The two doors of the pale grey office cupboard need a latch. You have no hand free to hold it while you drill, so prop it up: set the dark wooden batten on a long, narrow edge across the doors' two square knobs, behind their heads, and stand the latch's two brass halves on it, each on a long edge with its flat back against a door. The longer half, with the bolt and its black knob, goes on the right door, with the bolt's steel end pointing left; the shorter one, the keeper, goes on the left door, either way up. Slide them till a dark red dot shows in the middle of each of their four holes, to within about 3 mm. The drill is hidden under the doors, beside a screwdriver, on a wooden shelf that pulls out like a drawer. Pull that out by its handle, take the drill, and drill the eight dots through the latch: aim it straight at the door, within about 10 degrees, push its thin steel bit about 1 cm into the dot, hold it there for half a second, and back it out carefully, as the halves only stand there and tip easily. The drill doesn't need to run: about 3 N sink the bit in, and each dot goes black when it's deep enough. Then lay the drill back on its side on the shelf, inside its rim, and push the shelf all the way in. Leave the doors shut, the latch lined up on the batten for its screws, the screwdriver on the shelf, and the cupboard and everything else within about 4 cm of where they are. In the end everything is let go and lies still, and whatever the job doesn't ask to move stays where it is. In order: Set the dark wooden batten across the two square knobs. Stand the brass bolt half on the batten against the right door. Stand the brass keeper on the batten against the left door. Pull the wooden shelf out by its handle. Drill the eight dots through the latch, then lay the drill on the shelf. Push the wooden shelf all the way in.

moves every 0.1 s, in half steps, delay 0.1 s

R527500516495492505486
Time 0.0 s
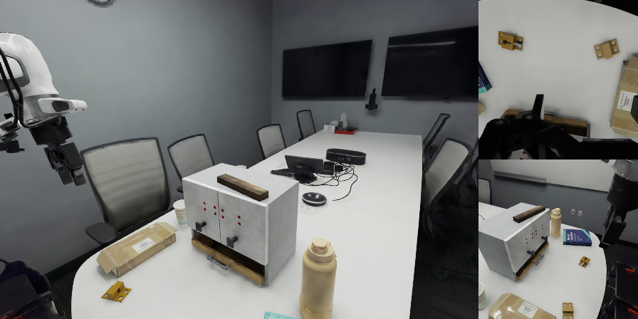C518 R395560386520598494421519559088e343463281

R556500533492484508486
R598500557485472514489
R632500577480466518500
R652504591476460519500
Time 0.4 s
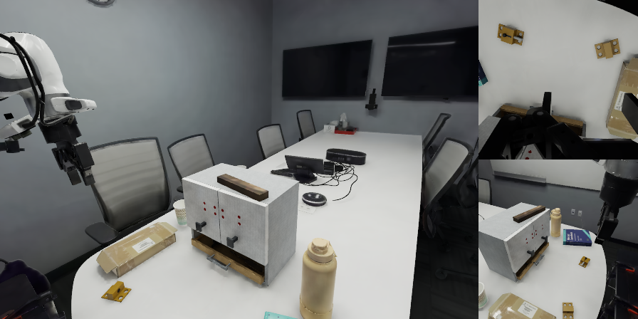C518 R401560389517598494416518551074e347460287

R662510598472456520500
R665516602472452518500
R663518602471450516500
R661518597471448514500
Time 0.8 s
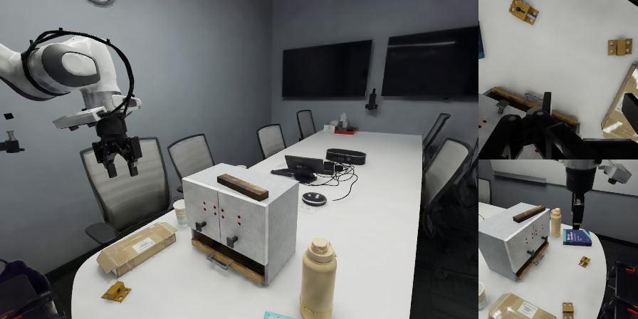C518 R423560401512598487406515530074e362453309

R660516593470446512500
R660514591470444510500
R662514590470442510500
R662514590471440509500
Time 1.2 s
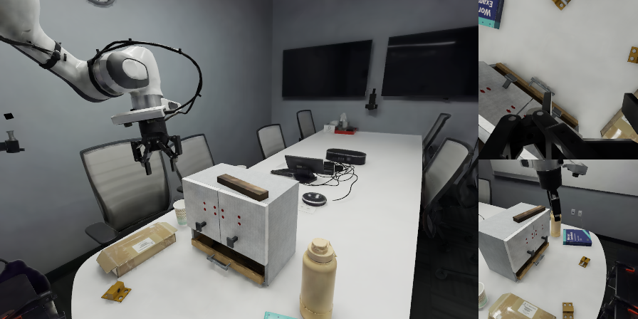C518 R444563413512597479401513502074e379456329

R664516590473440507500
R665516587472438505500
R667518587472438505500
R665518587474436505500
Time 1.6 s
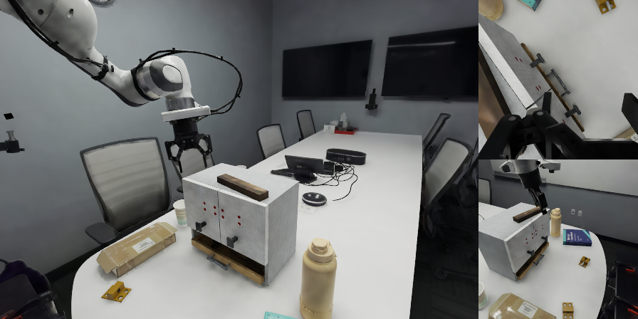C518 R466566424517595472405509470074e393465346

R665518587474434505500
R645524572478444504500
R622528555482456503500
R585528532488472501500
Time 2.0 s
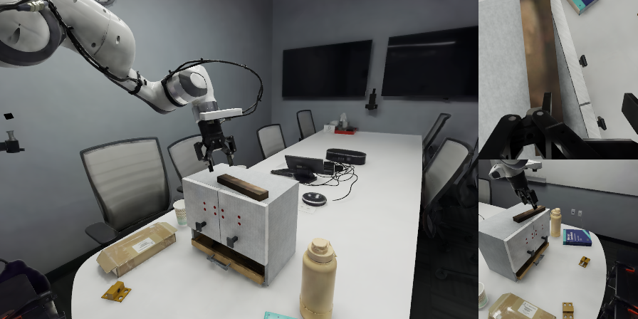C518 R487570434525592469419503442074e404478358

R555524515492486500500
R534514504494494500500
R523504500496496499500
R517494502
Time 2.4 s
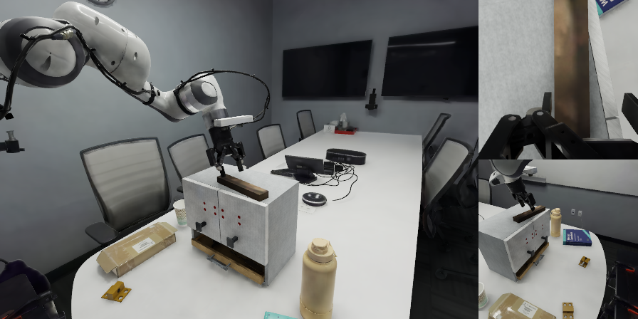C518 R494576437526591469424500436074e409485362

R515490502
R515490500
R513490501
R513492501
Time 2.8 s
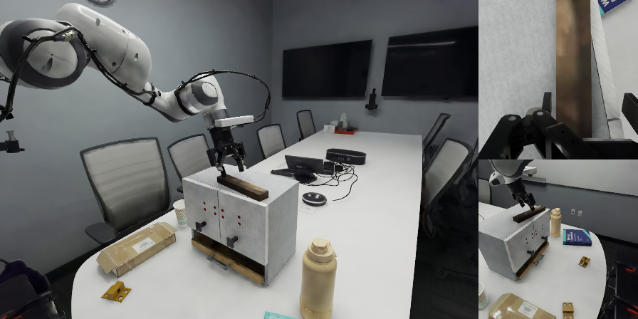C518 R495576437527591469424500435074e409486363

R510494499
R508496500
R504498499
hold
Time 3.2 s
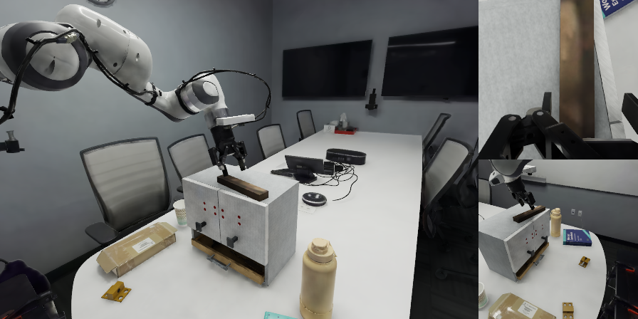C518 R496575437527591468424500434074e409487363

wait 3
R501504498
R503510497
R509524494
R516536490
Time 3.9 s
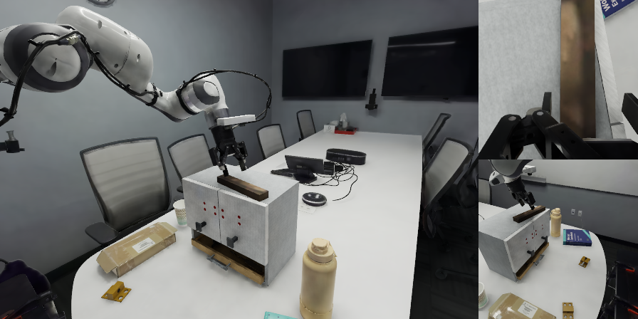C518 R496575437527591467424499435074e410487363

R520544489
R522546490
R519544495
R517538495505496497500
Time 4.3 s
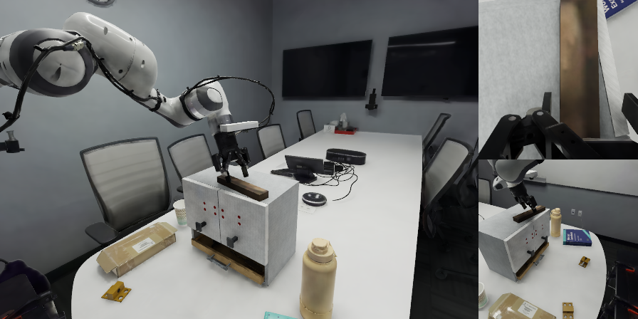C518 R499581434526590466424498435074e411489364

R512528499505496497500
R506522500
R502514499
R498508501
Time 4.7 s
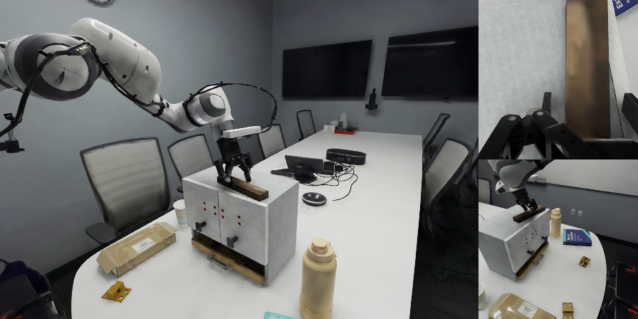C518 R501585434527590466424498435074e413491364

R498506501
R498504501
R498504501
R498504501
R498504499
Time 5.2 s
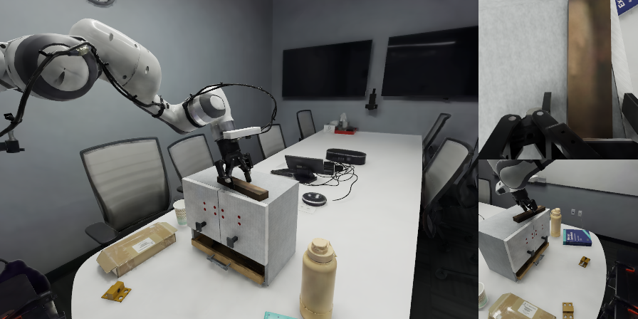C518 R501585434528590467425499434074e413491364

R497500497
R497496495
R497492495
R497492497
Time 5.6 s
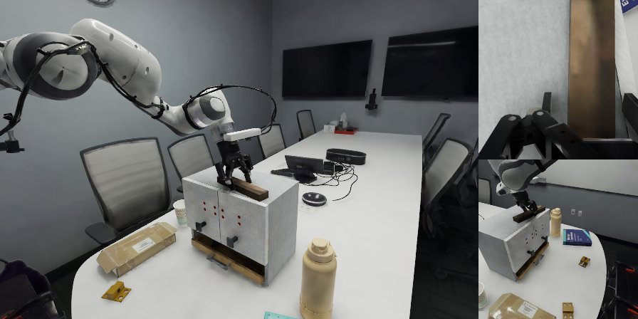C518 R501586434528591468425500433074e413490364

R498494499
hold
hold
R499504502
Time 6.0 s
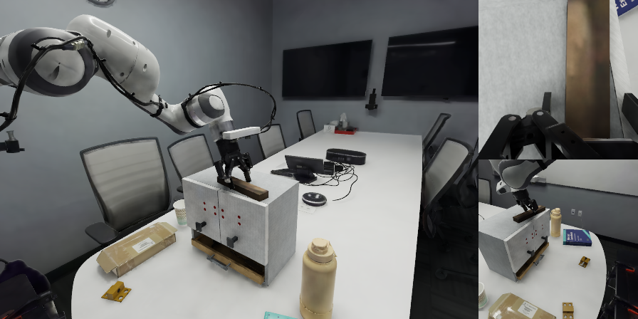C518 R501585433528591468425500434074e412489363

R501504502
R501502504
R501502504
R501502504
R501502504500500500460
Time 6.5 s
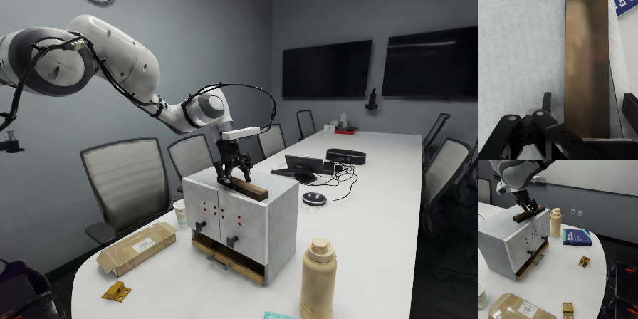C518 R500585433528591468425500434074e412489363

R501502504500500500460
R501502504500500500460
R501502504500500500460
R501502504500500500460
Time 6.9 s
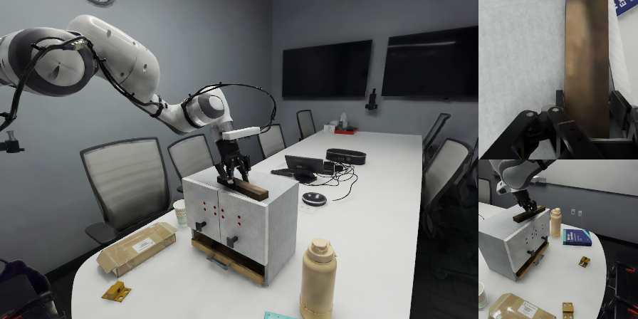C518 R500585433528591468425500434048e412489363

R501502502500500500460
R501502502500500500460
R501502502500500500460
hold
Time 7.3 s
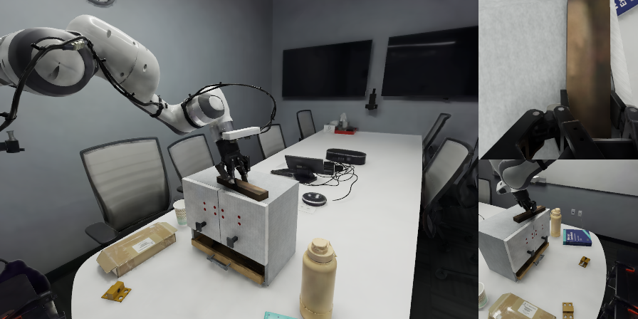C518 R500585433528591468425500434043e412489363

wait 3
R501490502
R501478502
R499454502501504498490
R496432501504506493490
R484424494511516480490
R471424485519524470490
R455432470527526460490
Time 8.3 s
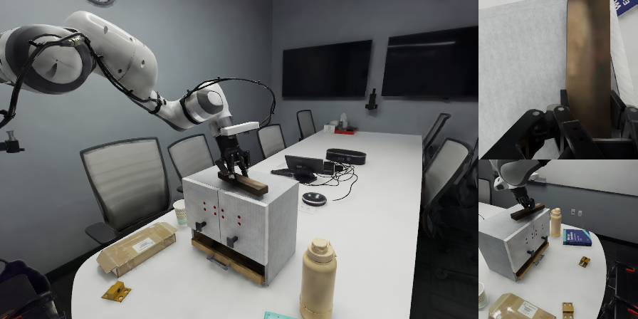C518 R501580436532590471422507438043e410487362

R441442455532526455490
R426452439533520452490
R416460425533516452490
R408468416534508454490
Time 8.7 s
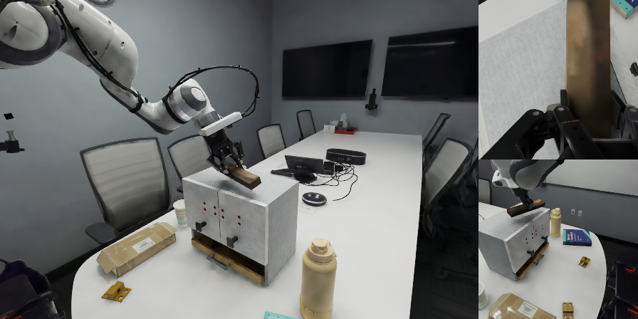C518 R497574437550584480421535450043e402476357

R405476413534504456490
R407484413531498461490
R412490415530494463490
R417496420528490466490
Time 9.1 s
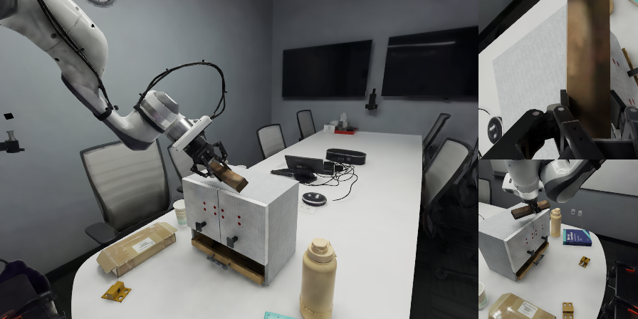C518 R487573430570571491433561459043e392465348

R423500425528488466490
R429506432528486466490
R434512437528484466490
R442520443528484464490
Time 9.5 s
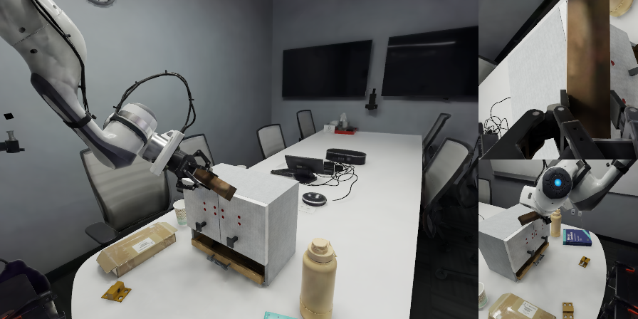C518 R477577424582557506449578464043e387461343

R449526447529482461490
R458538459531480459490
R465552470533478458490
R480572489535478458490
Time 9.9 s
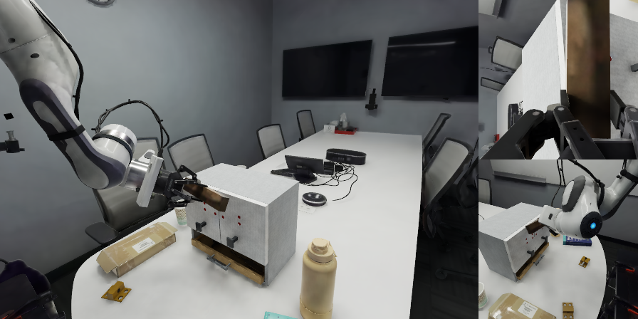C518 R471583419590538522468590471043e386462344

R490590503537478459490
R507602521538480463490
R521610532537480468490
R533602539531486475490
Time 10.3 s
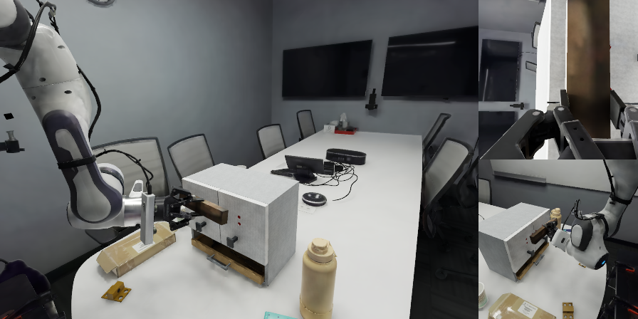C518 R469596419591515538489598487043e391472359

R542590543526490479490
R541564537517496485490
R539540529510498489490
R531516517506502492490
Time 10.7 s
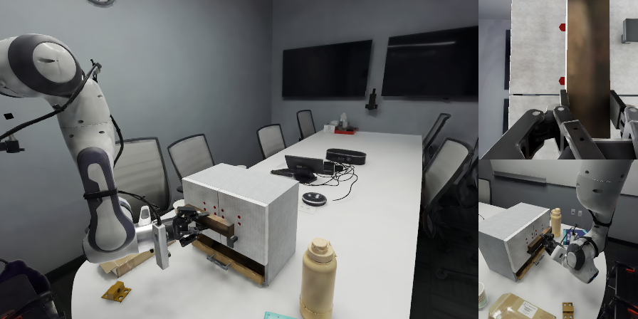C518 R472611425589503545497600498043e396490375

R527498508502502493490
R524486496502504493490
R520482489500504494490
R517482485501504496490
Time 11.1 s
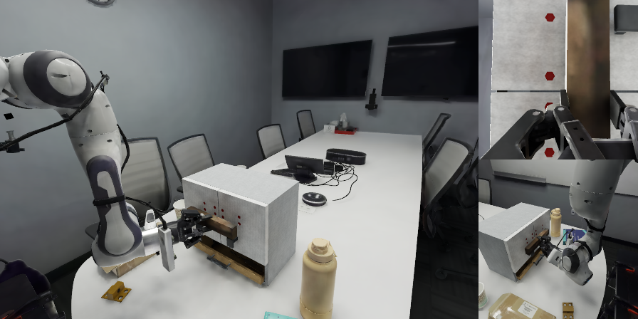C518 R474614429589502545498600500043e398496378

R516482481
R516482481
R516482481
R512482482
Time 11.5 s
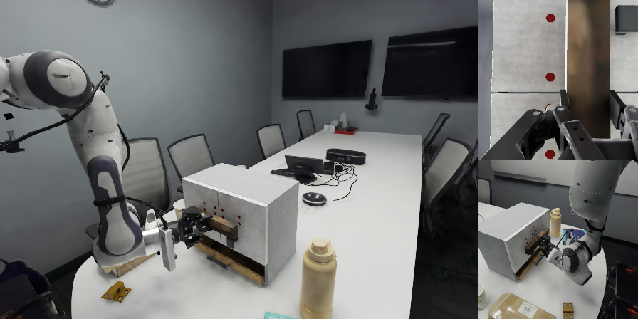C518 R475614429589501545499600500043e398496377

R507486488
R500488492
R497490495
R495492497
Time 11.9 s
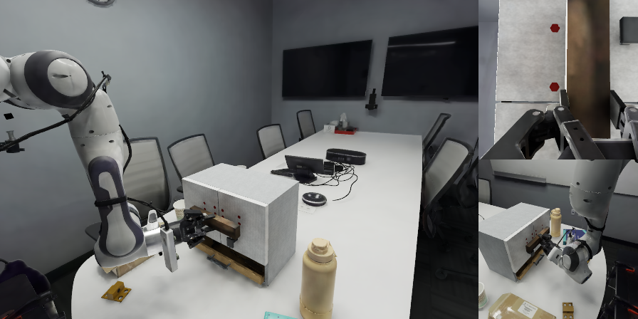C518 R477613427590500544500600501043e399496377

R496492499
R496494501
R497496503
R497498503
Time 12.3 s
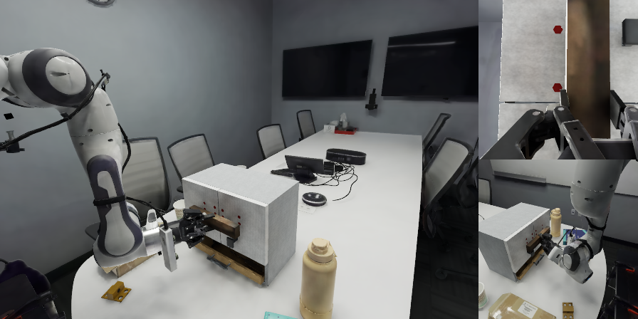C518 R476612426590500544500600501043e399495377

R497502503
R497504503
R497504503
R499504502
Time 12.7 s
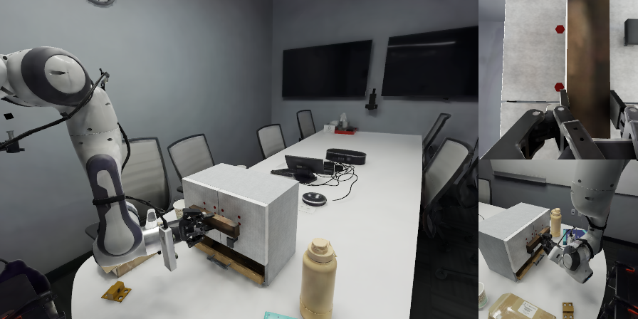C518 R476612426590500544500600500043e399495376

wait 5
R503506505
R506508509
R512516515496500501490
R518522522
R521530524
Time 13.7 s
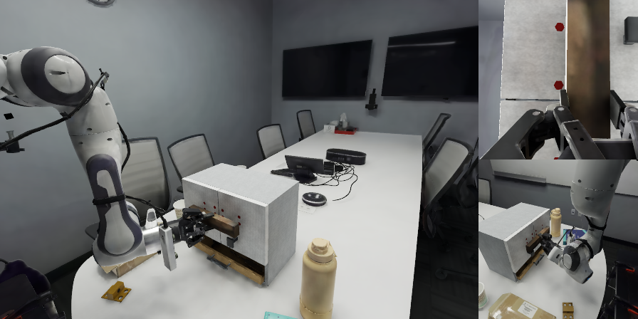C518 R476612427590500544500600500043e398495377

R523536523499500502490
R521540515
R520542511
R518540506
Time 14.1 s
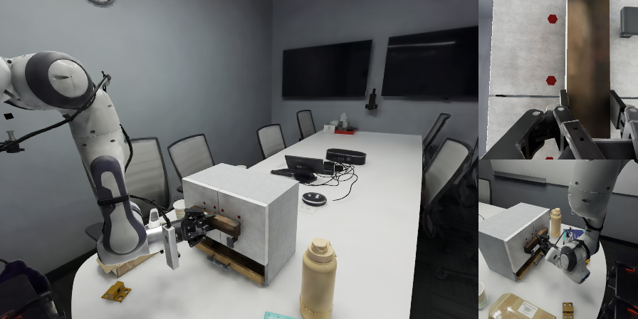C518 R477614430590501545499600499043e399497377

R516538504e503536518
R516532504e500532516
R514528505
R511528503
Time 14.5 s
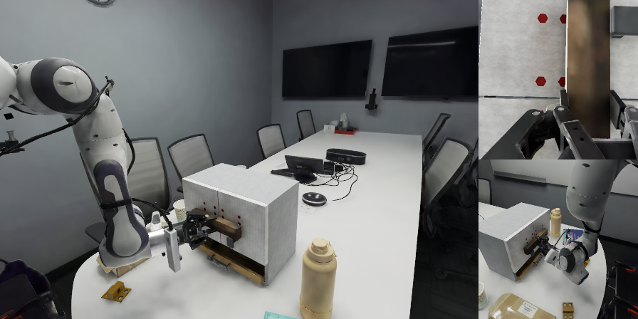C518 R478617430590501544500600498043e399499379

R509526502
R508524500
R506522498
R506518498
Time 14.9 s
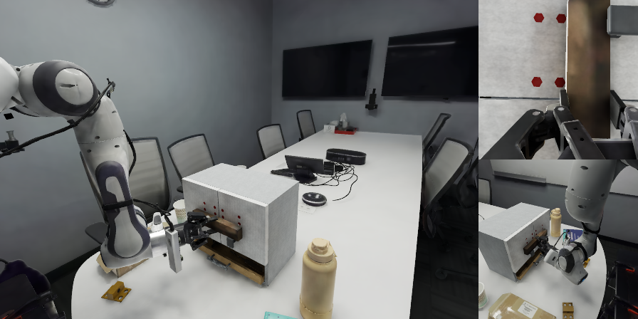C518 R478618431590501544500600498043e400500379

R506516498
R506514500
R504510501
R504504501
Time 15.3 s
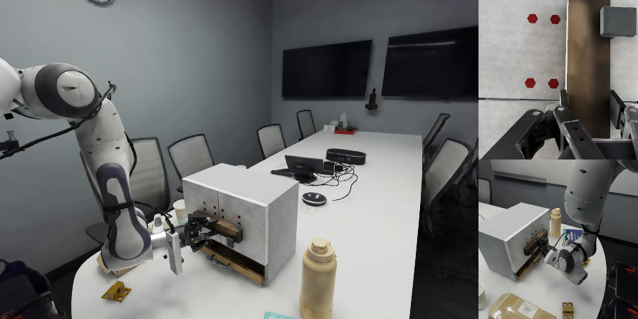C518 R479620431589502545499600498043e399502380

R502504499
R499504498
R499504496
R499504496
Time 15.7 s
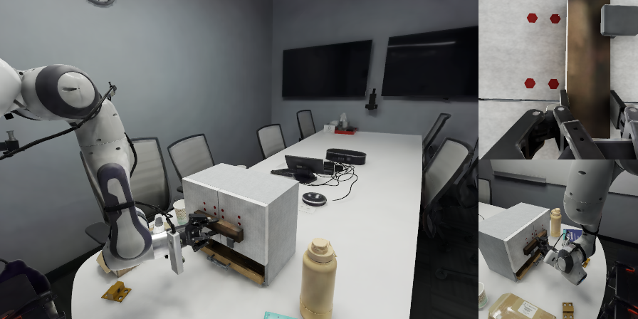C518 R479620431590501544500600498043e399502380

R499504496
R499504496
R499504496
R499504496
R499504496
R499504496501502502525
R499504496499502502525
R499504496498500501525
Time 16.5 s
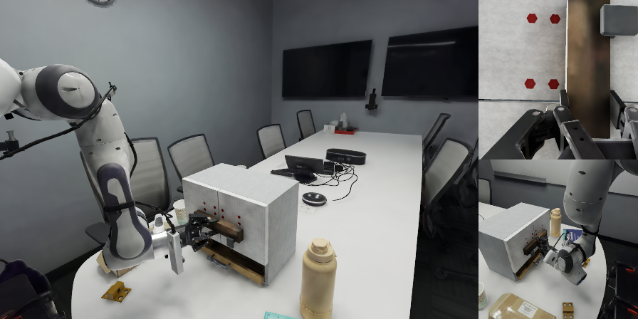C518 R479620431590501544499600499047e399502380

R498498501498500499518
R499492504499500498509
R502488506
R502488506
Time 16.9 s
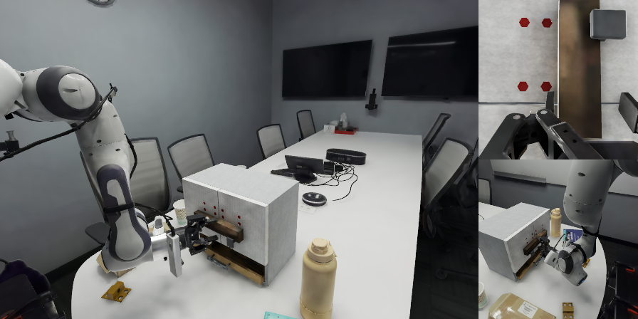C518 R479622430590503544498600499069e399503380

R501490504
R499490504
R499492502
R498492501
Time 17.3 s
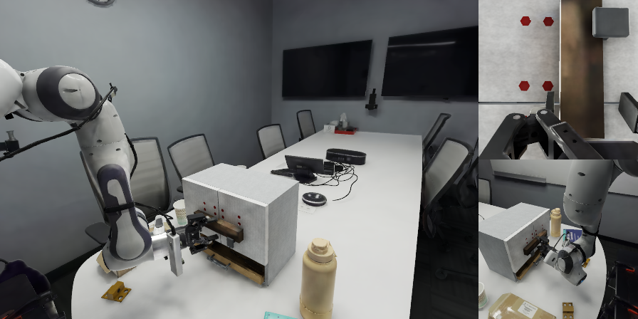C518 R479621431590502544498600499069e399503380

R498494501
R490494494
R482496488
R467498477
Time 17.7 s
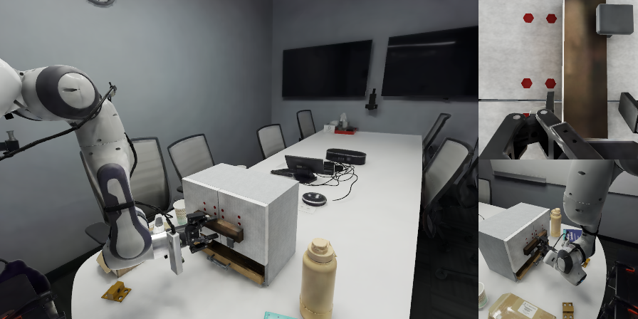C518 R479621431590502544499600499069e399502380

R453498471
R444496467
R438494467498498499500
R446494468484498502508
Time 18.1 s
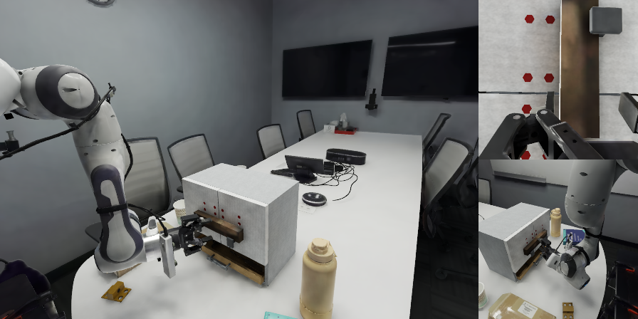C518 R473621428590502543499600498069e398501380

R455494470468496504508
R470494471450496507505
R480494470437496510500
R485494467429494512500
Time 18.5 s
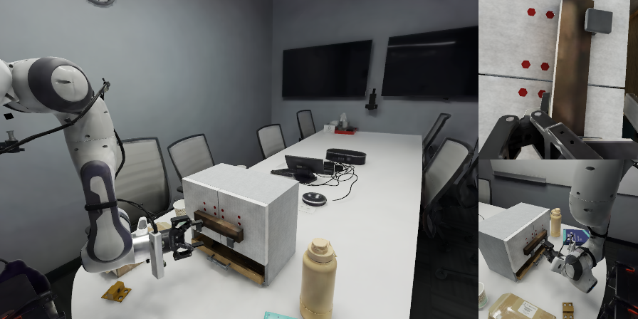C518 R467622425589510544498598482077e395497379

R487494464427492513500
R486498460425490513500
R485502456425488515500
R486506448426488517500
